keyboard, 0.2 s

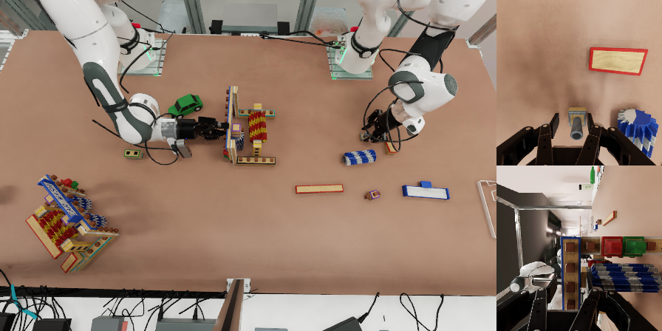R -75 761 396, 100 0 -1, 0 100 0, 53. L 513 914 453, -25 97 1, -1 1 -100, 53. Camera 935, 0 95 32, 100 0 0

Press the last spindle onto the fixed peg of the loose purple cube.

L> w1
